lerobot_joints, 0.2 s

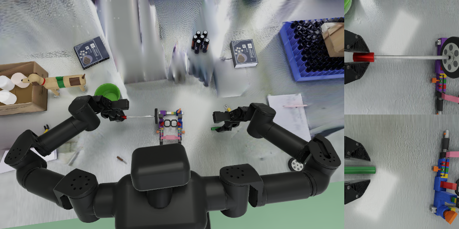R joints -43 -85 71 -120 -16 22 50, 327 -293 77, 0 33 -94, 100 4 1, 35. L joints -54 65 -69 -122 6 49 -64, 385 222 109, 0 -26 -96, -100 0 0, 18. Camera 43 -41 1224, 30 -1 -96, -4 -100 -1
{"right_j1.pos": -42.9, "right_j2.pos": -85.2, "right_j3.pos": 70.5, "right_j4.pos": -120.4, "right_j5.pos": -16.1, "right_j6.pos": 22.0, "right_j7.pos": 50.1, "right_grip.pos": 32, "left_j1.pos": -53.7, "left_j2.pos": 64.7, "left_j3.pos": -69.3, "left_j4.pos": -121.6, "left_j5.pos": 5.8, "left_j6.pos": 48.9, "left_j7.pos": -63.7, "left_grip.pos": 17}

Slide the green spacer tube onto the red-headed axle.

{"right_j1.pos": -42.5, "right_j2.pos": -87.2, "right_j3.pos": 71.3, "right_j4.pos": -120.8, "right_j5.pos": -12.2, "right_j6.pos": 22.9, "right_j7.pos": 51.4, "right_grip.pos": 31, "left_j1.pos": -53.7, "left_j2.pos": 64.7, "left_j3.pos": -69.3, "left_j4.pos": -121.6, "left_j5.pos": 5.8, "left_j6.pos": 48.9, "left_j7.pos": -63.7, "left_grip.pos": 0}
